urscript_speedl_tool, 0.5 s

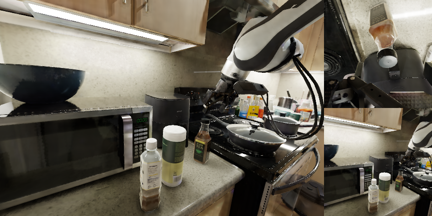R 227 127 549, -18 91 36, -91 -2 -40, 88. Camera 386, 1 21 98, 100 -5 0

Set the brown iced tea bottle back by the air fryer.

speedl(in_tool([-0.004, -0.003, 0.005, 0.00, 0.00, -0.01]), a=5)
rq_move(1)
